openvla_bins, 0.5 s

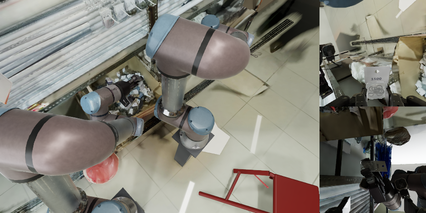R -19 -174 852, -89 46 -5, 44 79 -42, 87. L -103 -129 907, 52 -40 76, -56 51 65, 32. Camera 1160, 0 -47 -88

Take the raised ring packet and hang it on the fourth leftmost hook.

125 130 128 128 128 128 255 128 121 115 131 140 112 1
